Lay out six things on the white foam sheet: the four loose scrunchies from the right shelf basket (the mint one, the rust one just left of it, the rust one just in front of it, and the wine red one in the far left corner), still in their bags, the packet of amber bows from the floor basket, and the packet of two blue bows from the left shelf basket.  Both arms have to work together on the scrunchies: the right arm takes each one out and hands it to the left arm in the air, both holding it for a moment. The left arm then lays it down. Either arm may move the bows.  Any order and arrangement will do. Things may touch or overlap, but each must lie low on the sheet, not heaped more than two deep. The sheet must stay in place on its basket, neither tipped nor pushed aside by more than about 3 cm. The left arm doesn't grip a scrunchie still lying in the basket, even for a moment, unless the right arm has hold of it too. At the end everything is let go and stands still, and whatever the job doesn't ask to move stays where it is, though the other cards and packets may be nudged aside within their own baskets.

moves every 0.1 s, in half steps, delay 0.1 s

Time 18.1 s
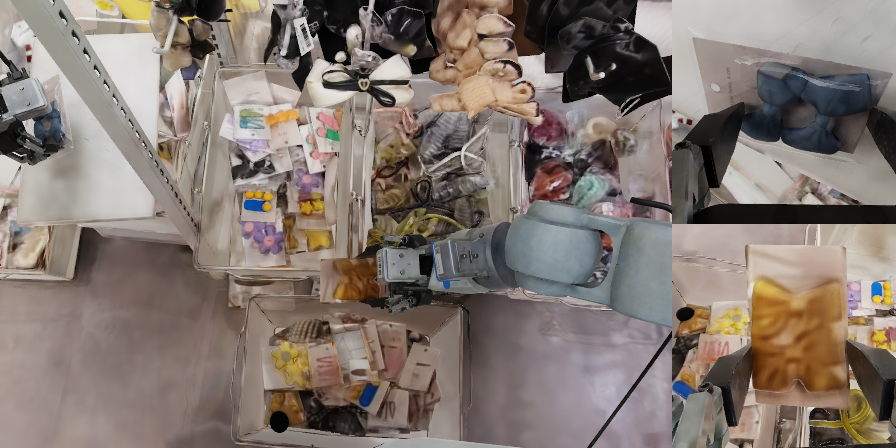C571 R507713303437577509491481598060e638623268 L399699362517590541538533413074e377618243

L512496623494504530490e563580638
L508498590495502522490e553550601
L514500559499500508490
L496500524
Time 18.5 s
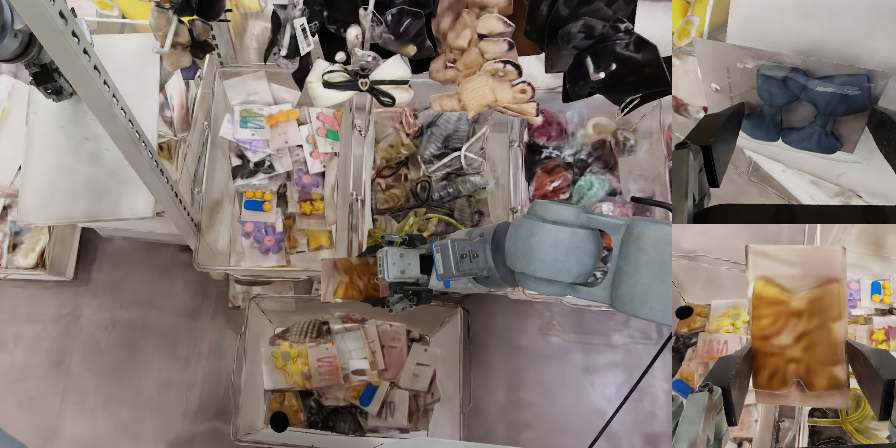C571 R508713303437577509491481598060e638623269 L400699384499593538528536411074e387632267

L505502508
hold
hold
L504502500
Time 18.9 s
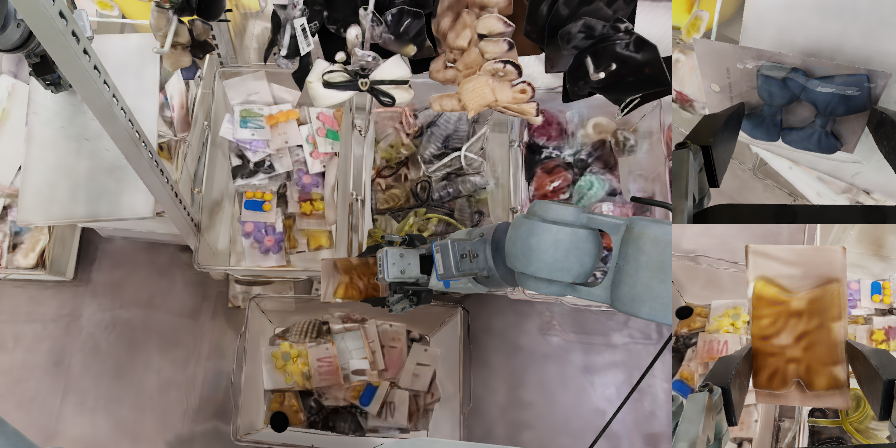C571 R508713303437577509491481598060e638622269 L401699385499593537528536411074e389632269

L504502500
L504502500
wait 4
L502506500
L500512500
L500524500498500504490
L498532498
L498528498496500502490
L494520498
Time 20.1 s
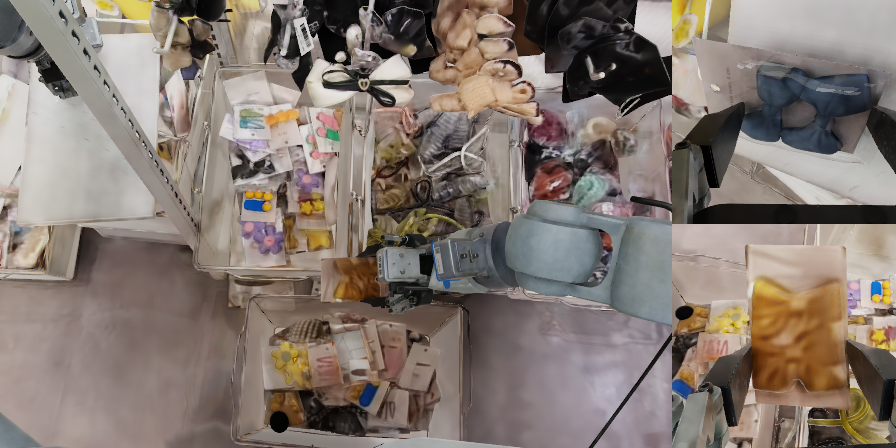C571 R508713303437577509491481598060e638622269 L401704385497593536527535410074e389634270

L496510500500498502523
L496504500500498502523
L498502498500500502520
L498500500500500500507
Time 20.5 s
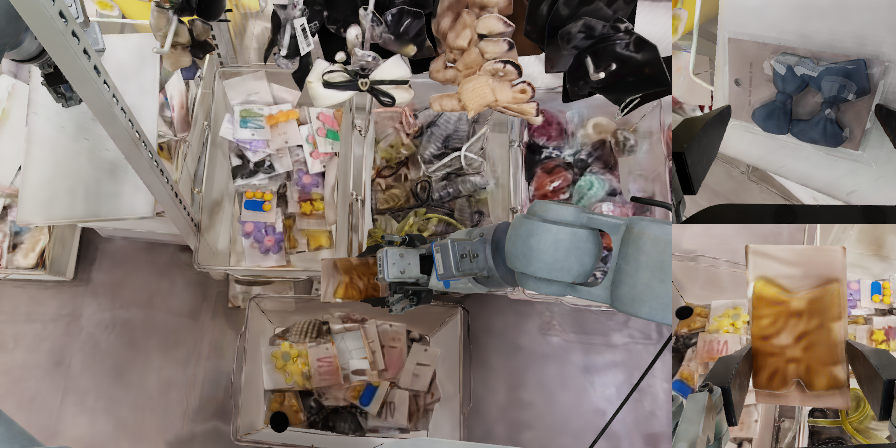C571 R508713303437577509491481598060e638622269 L401705385496593536527535411093e390634271

hold
hold
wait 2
L498490498
L498480496
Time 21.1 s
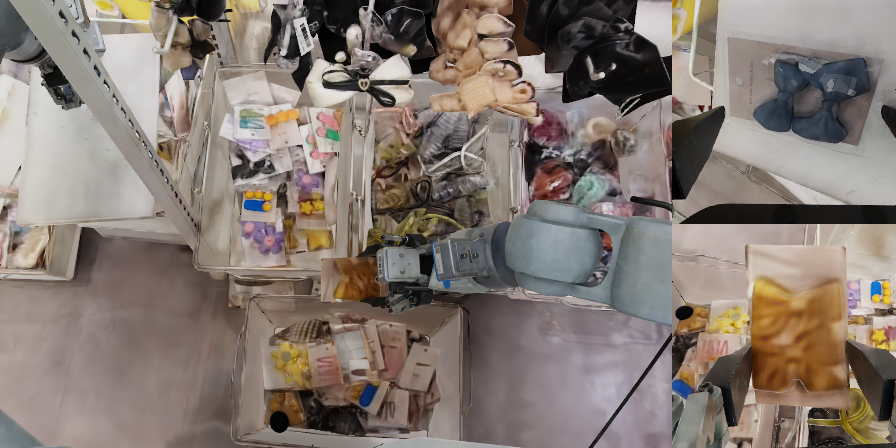C571 R508713303437577509491481598060e638622269 L401705385496593535527535410096e389634270

L499466480506504500460
L500456464510510499460
L497466426518520499460
L503476398528530498479
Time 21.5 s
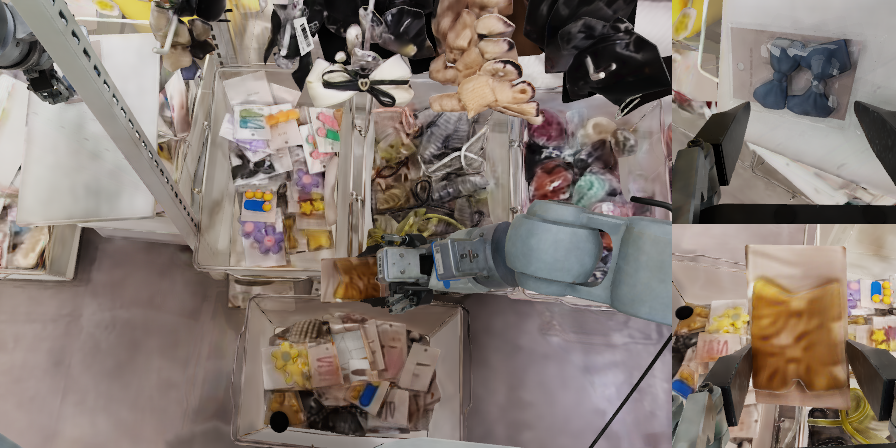C571 R508713303437577509491481598060e638622269 L400699379499591541524540412061e384628260

L499490370530536500491
L509498359532542500500
L510510351530538500500
L516518349526534500500
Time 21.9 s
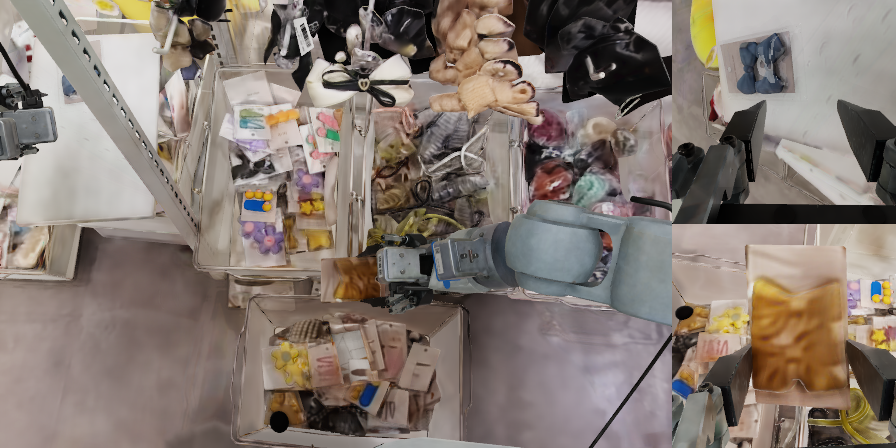C571 R508713303437577509491481598060e638622269 L399693357514576563503563423046e376603228

L537524355526528500500
L551528362526520500500e534412468
L573532367526516498500e526436492
L580534368524514500500
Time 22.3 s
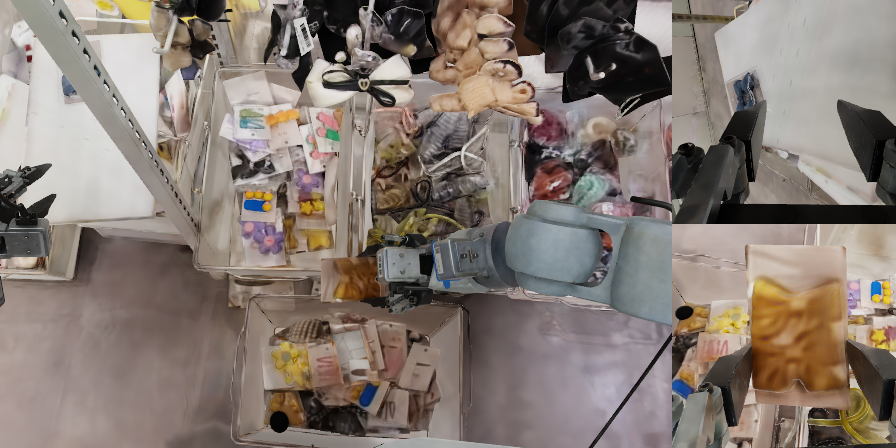C571 R508713303437577509491481598060e638622269 L406694332526559576488580442046e382581215

L586534380524514500500
L591530390522516501500
L606530411518520501500
L616526432516524501500
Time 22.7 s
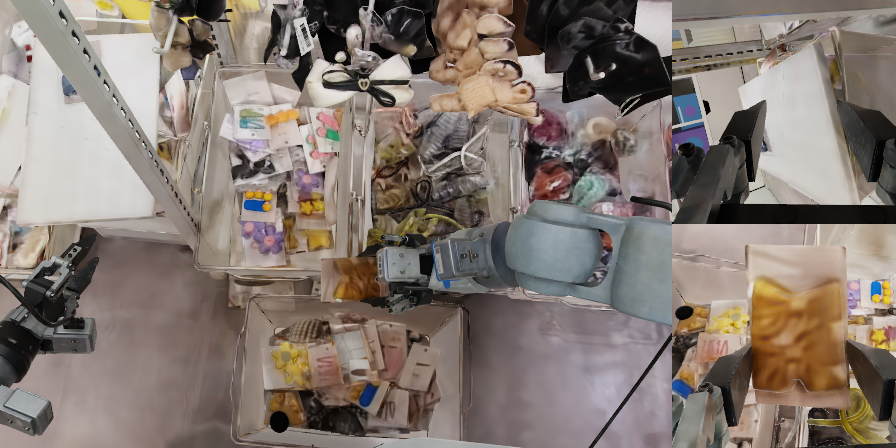C571 R508713303437577509491481598060e638622269 L423699310534544583479590461046e382581219

L627522450516530503500e478558556
L629520457514530505500e482562555
L634514465512536503500
L634510471510540503500
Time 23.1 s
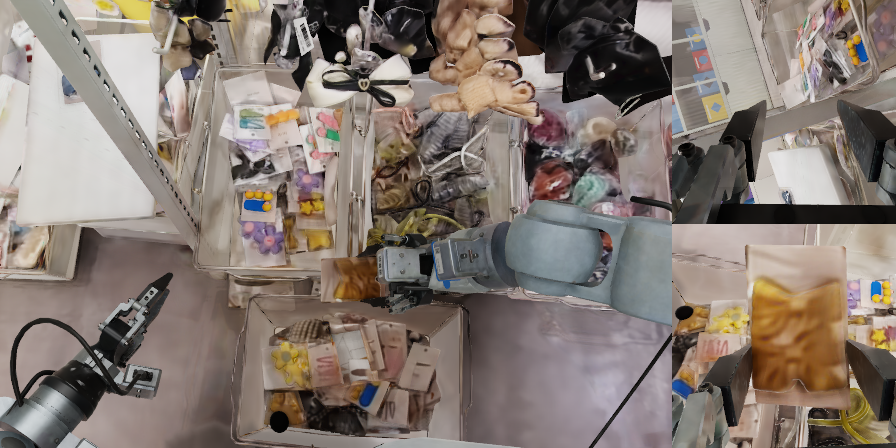C571 R508713303437577509491481598060e638622269 L453703299554535576468593481046e377594229

L629502487510548505500
L634492497508558505500
L621484510508560505500
L611482515508556505500
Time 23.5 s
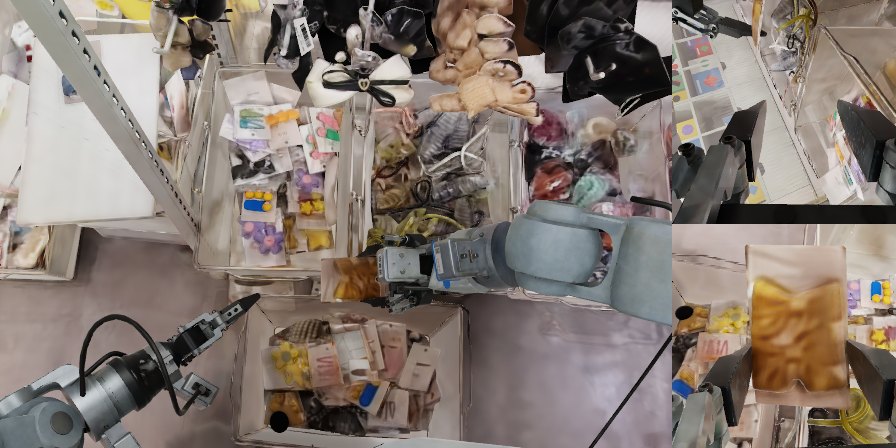C571 R508713303437577509491481598060e638622269 L477704296577534554460592497046e376602232

L577486517508540503500
L551486515506526502500
L521496509502512502500
L506496506
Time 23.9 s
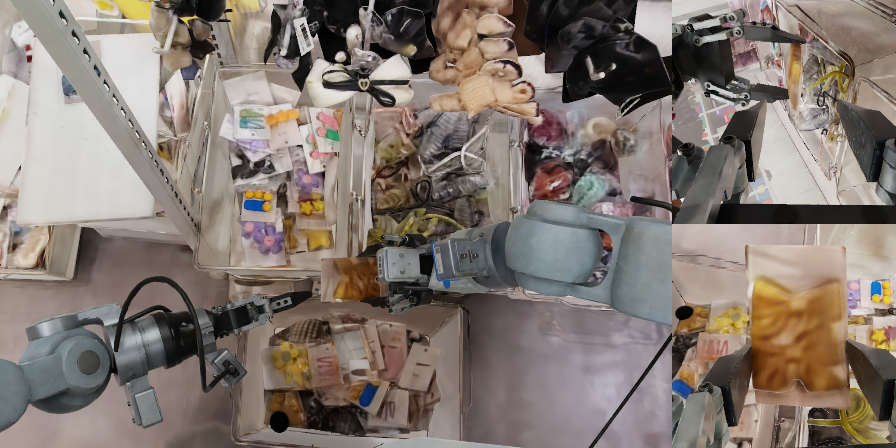C571 R508713303437577509491481598060e638622269 L492702298588535533460591512046e376609234

hold
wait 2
L514504505504500504500
L527508510506500506500
L547506515507500508500
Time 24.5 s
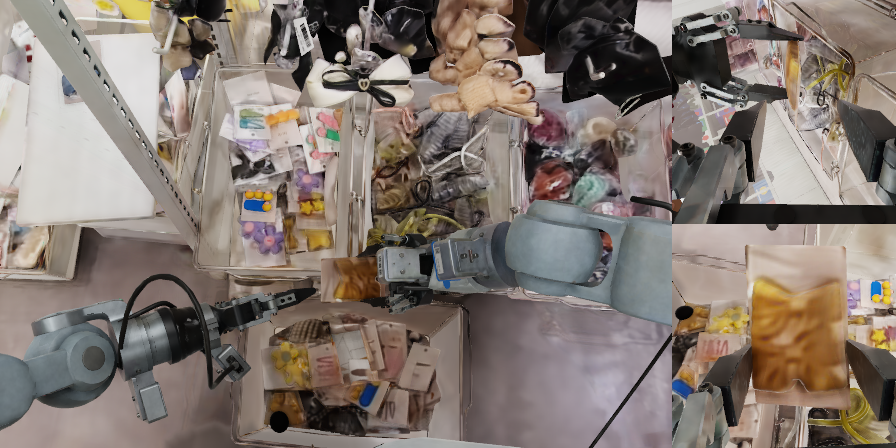C571 R508713303437577509491481598060e638622269 L494703299587536534457589514046e376612236

L557510520507500510500
L549502515506502504500
L531500510
L510502505500500502460
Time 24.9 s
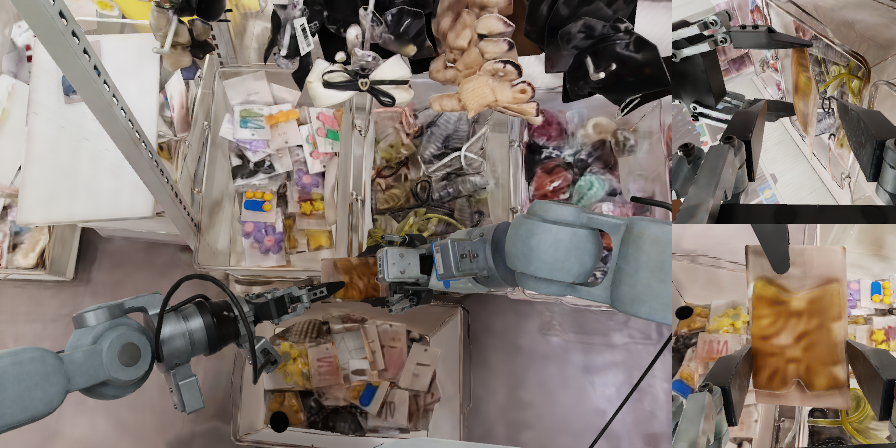C571 R508713303437577509491481598060e638622269 L503705302585539535454587517046e376619240

L502500504500500502460
L500496502500500500466
L500496500500500500485
L502496500502500498494
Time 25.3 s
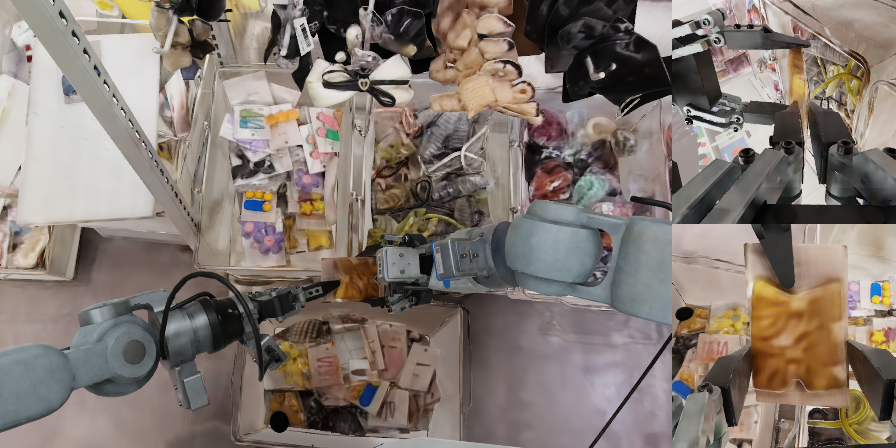C571 R507712303437577509491481598060e638622269 L503706303585540535452586516006e376620240

L502496500502500498495
L502496500500500500495
L502496500
L502496498
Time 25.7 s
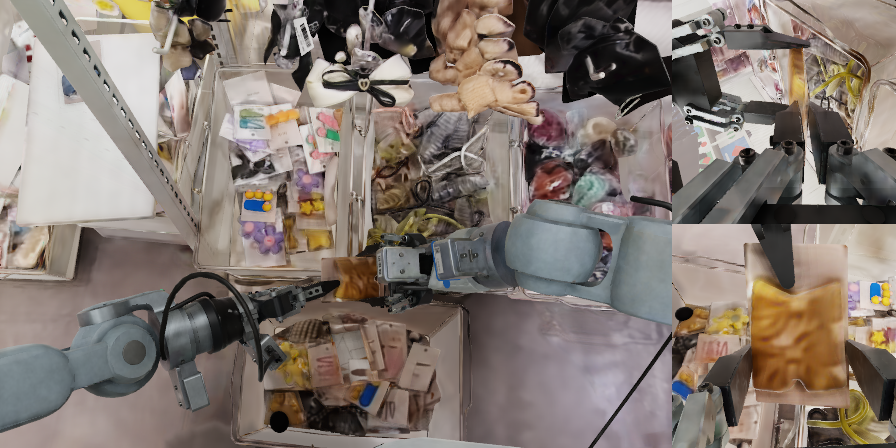C571 R507712303437577509491481598060e638622269 L503706303585540535452586516006e376620240

L502496500
hold
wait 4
R502502500500500500522
R502502500500500500522
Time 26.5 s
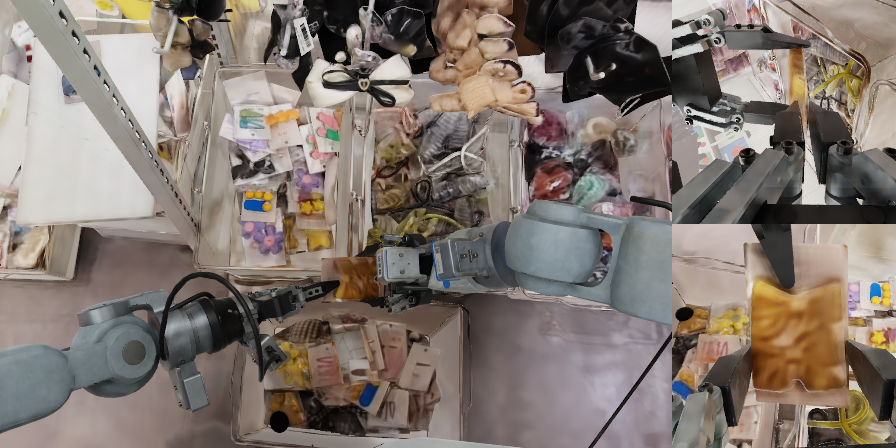C571 R507712303437577509490481598062e638622269 L503705303585540535452586517006e376620240

R502502500500500500519
R500498500500500500506 L494512500
L494512500
L494510500
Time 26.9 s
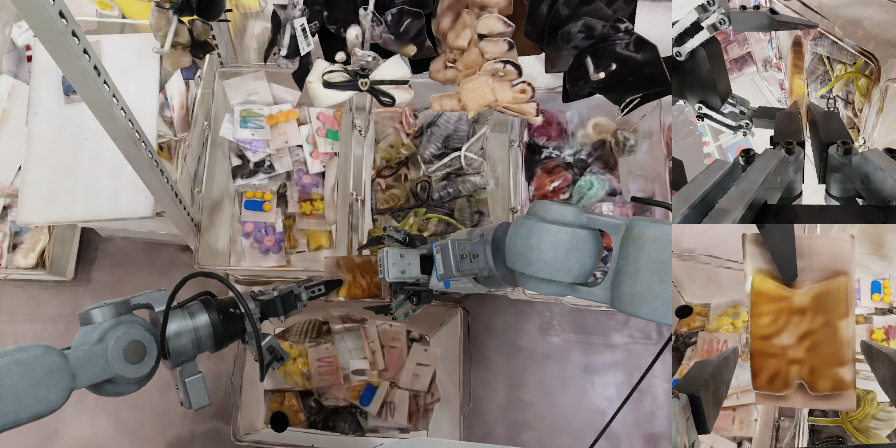C571 R508713303437577509491481598081e638622269 L504705303585539535453587517006e376620240

L498506498
L498504498
R506490500500500500505 L492500497
R512482497500500500505 L486496493
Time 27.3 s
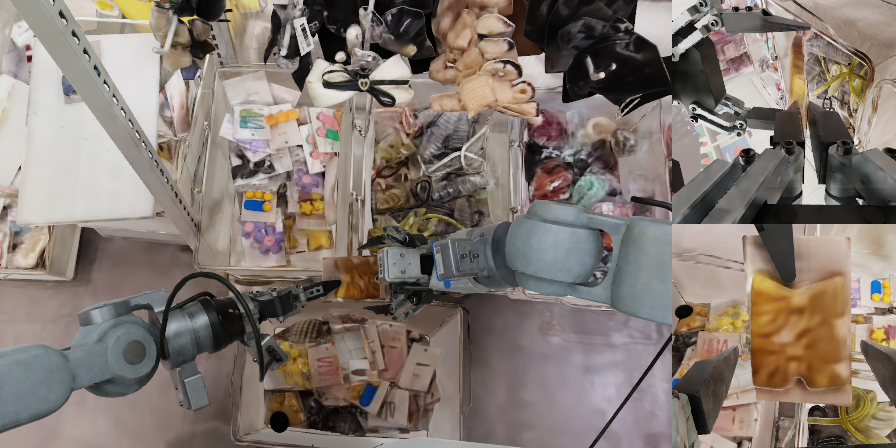C571 R508712303437577508490482598082e639622266 L503705302585539535453587517006e376618239

R540476501502512502500 L453494489498488496495
R564474504502524502500 L429490485498478494495
R593488506500544500500 L398500479493464492495
R607500507500558500500 L380500480491452487495
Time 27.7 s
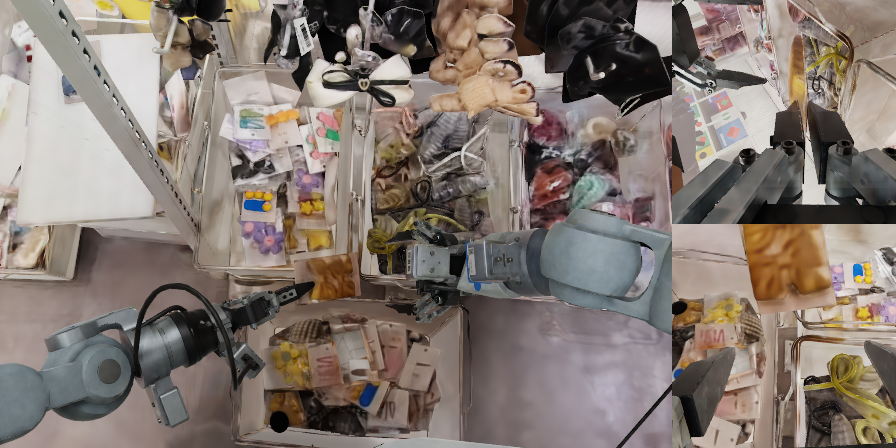C571 R519709305439577518505480598085e645620256 L491703302581537546454588511006e376611236

R616512502500564502500 L368510477489446487495
R618516502500566502500 L366510479489446487495
R620520500498568502500 L365506485489448489495
R620520500498566502500 L363500493489450491495
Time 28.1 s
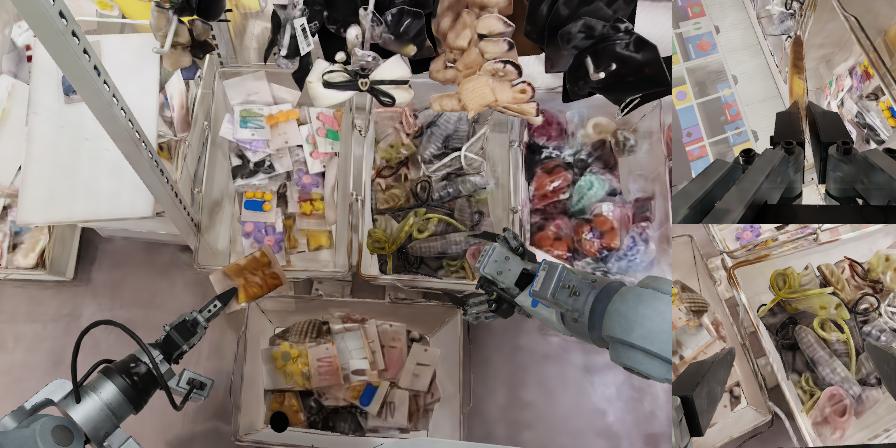C571 R544710310454576546550479584085e653619232 L464703299561532572465593489006e376599232

R620520502498566500500 L364490501489456493495e512446503
R621520504498568500500 L364484507488458493495e514438503
R619518504500568502500 L375478522493464492495
R621520506500568502500 L386472538499468490495
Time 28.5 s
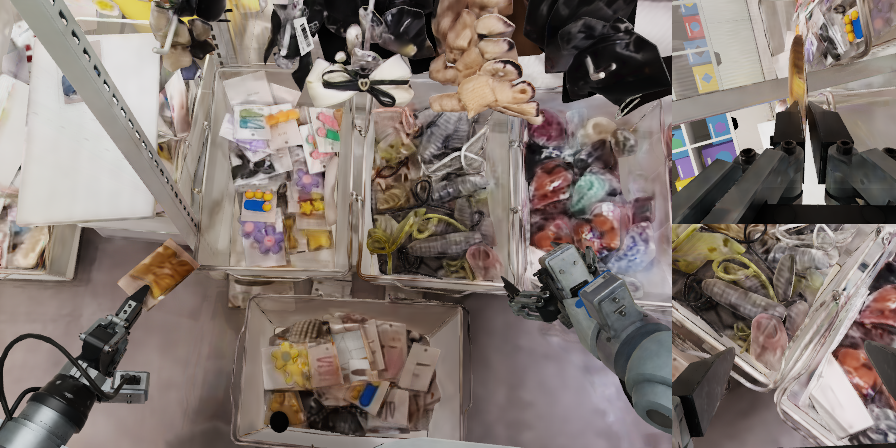C571 R570713314482575563585480548085e655618219 L435701300536535586479593471006e378589231

R617524510498566500500 L394468565507474489495
R613526517496564498500e497530520 L401462587515480489495
R587538536488556499500e493548551 L421460603519486491495
R568550552480550501500 L435464612518488493495
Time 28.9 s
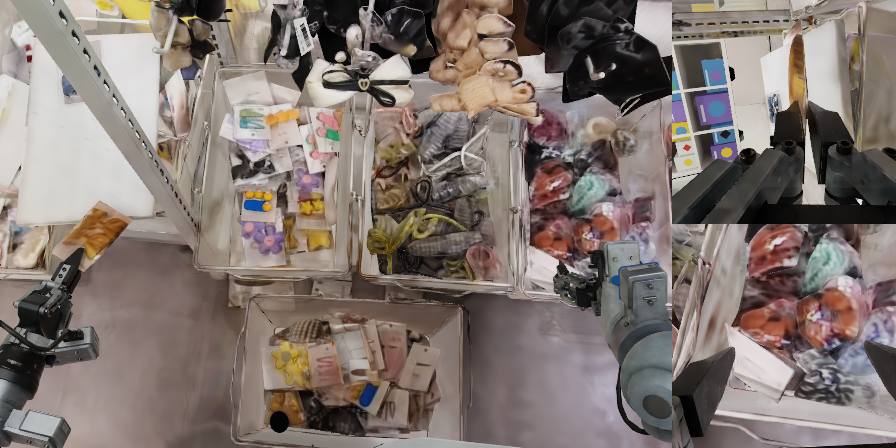C571 R597720318516579559598481498085e654622224 L413695316522527594493596474006e379587229

R540540556484532501500 L470476624512492495495e491536513
R525526548490518499500 L497484633510496497495e489546521
R512514525494508498500 L519490635506500498495
R507500514 L521492637
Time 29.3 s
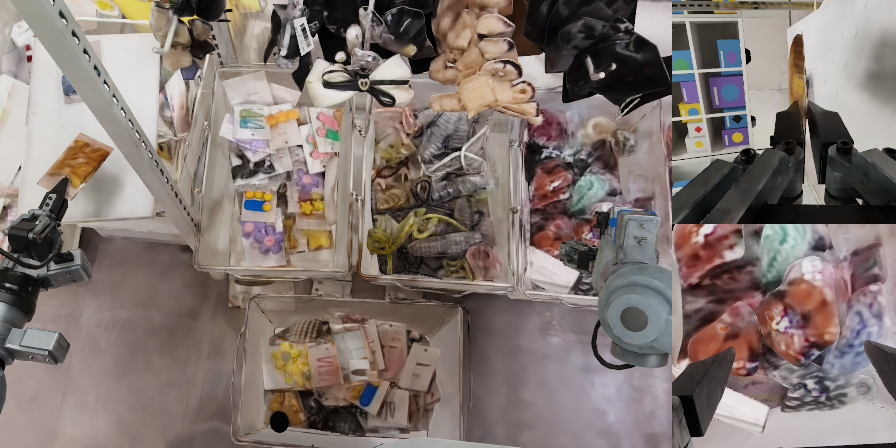C571 R602727326524584548597481484085e652629234 L410693338519522596497597478006e377595231

R502498504 L521484643
L519486643
L519486635
L514486627
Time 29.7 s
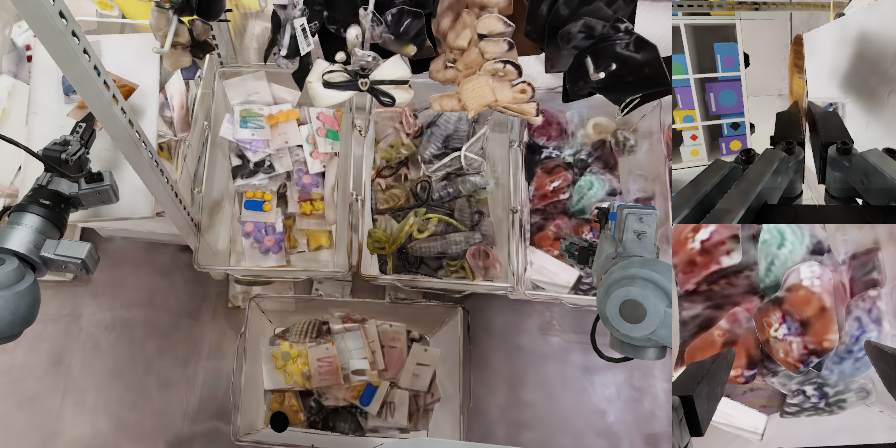C571 R603727327525584548597481484085e652629235 L416694365520523595497597478006e376611236

L508486594
L502484564
L498490530
L499490512
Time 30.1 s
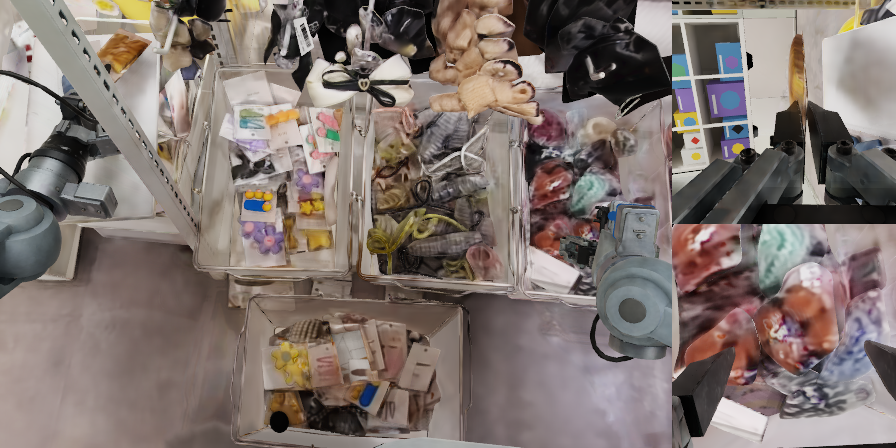C571 R603727327525584548597481484085e652629236 L418693382519521596497598479006e377623241

L498494504
L498494504
L498496504
L500496502
hold
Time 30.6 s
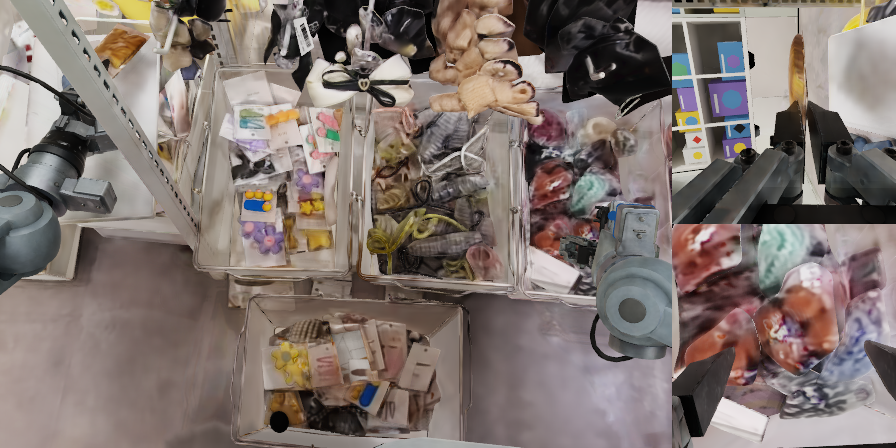C571 R603727327525584548597481484085e651629236 L417693383519521596497598479006e377623242

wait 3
R502506504 L502504500
R505514508 L500508500
R509528515 L500518500
R513542517498502500500 L496526498
R515544517 L498530496
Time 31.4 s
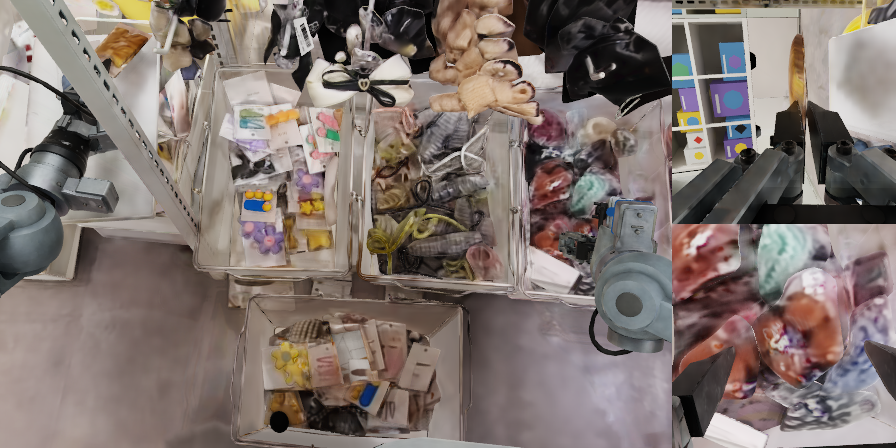C571 R604730330525584548597481484085e651630237 L418694383519520596497598480006e377624242

R513540517 L496526498
R511528511 L498516498
R506518504 L496510498
R502510500498500500460 L498506498500500500540
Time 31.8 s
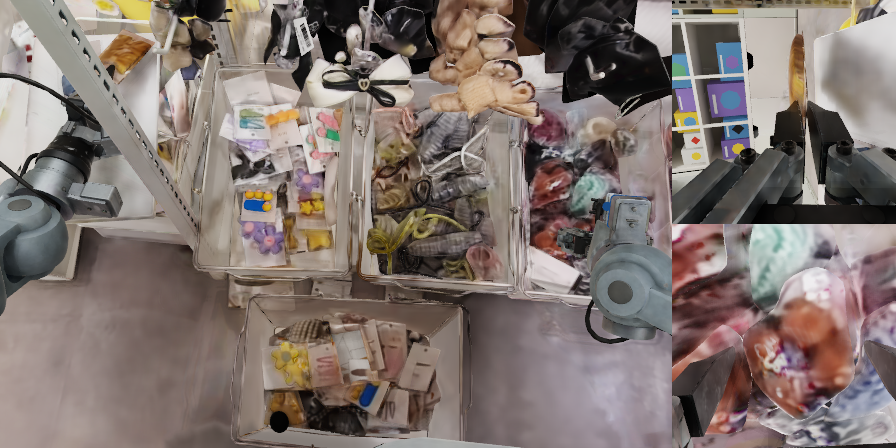C571 R606736333525584548597481483085e650633240 L418697383519520596497598480006e378626243

R500506498498498502460 L498506498500500500540
R500504498500498502460 L498506496500500500533
R504500498500500500460 L498506496498500500514
R502502496500500500460 L498506498
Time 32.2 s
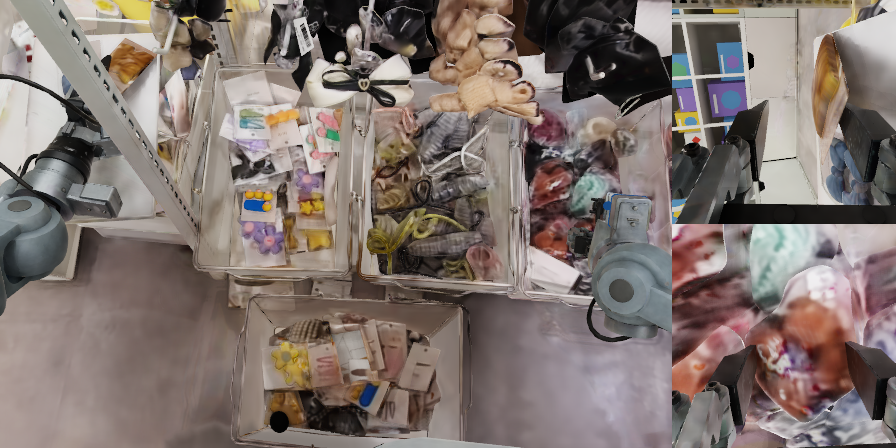C571 R606737333524585547597481484055e650633240 L418698383519521596497598479045e378626243

R500502496500500500460
R500502498500500500460
hold
R498496496 L498500494
R498490496 L497500486
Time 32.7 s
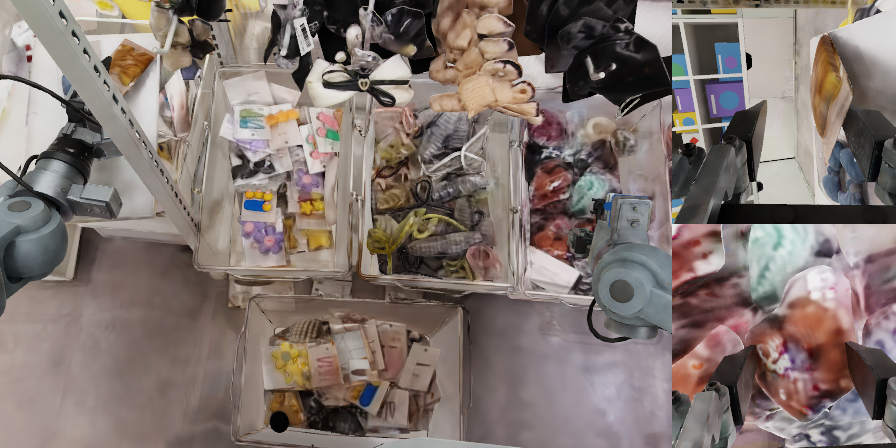C571 R606737333524585547597481484055e650632240 L417698383519521596498598479046e378626243

R495468492504500498490 L498498470
R493446492510498497490 L497496456
R488430493518496499490e513486457 L497478448
R489424489522496499490e513486449 L499462448
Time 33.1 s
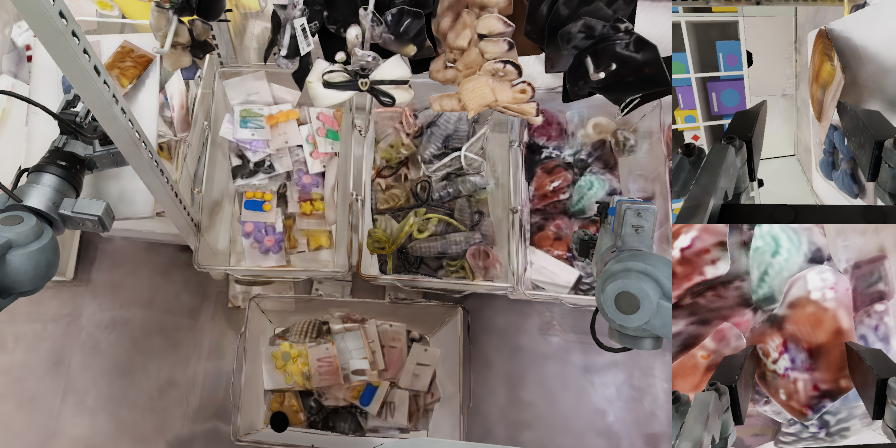C571 R606728332526581553597480483055e651630236 L415696375519521596497598479046e376619240

R487448487516496499490 L501456462
R489470491510498499490 L504464472
R496486496 L507480486
R500496498 L508494493
